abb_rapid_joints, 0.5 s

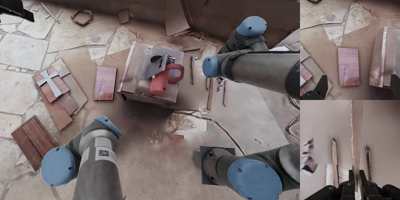R joints -75 -107 -124 -37 89 200, 497 -317 197, 2 -1 -100, 10 99 0, 9. L joints -44 -54 -111 -84 69 40, 378 371 610, 49 -1 -87, 2 -100 3, 87. Camera 107 4 841, 29 4 -96, 6 -100 -3
T_ROB_R: MoveAbsJ [-75.4,-107.3,-124.3,-37.2,89.3,199.7], vmax, fine, tool0;
T_ROB_R: g_MoveTo 9.0;
T_ROB_L: MoveAbsJ [-44.1,-54.0,-111.1,-84.0,69.3,39.7], vmax, fine, tool0;
T_ROB_L: g_MoveTo 87.1;

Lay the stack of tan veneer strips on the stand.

T_ROB_R: MoveAbsJ [-75.0,-95.6,-116.2,-56.9,89.3,199.6], vmax, fine, tool0;
T_ROB_R: g_MoveTo 0.0;
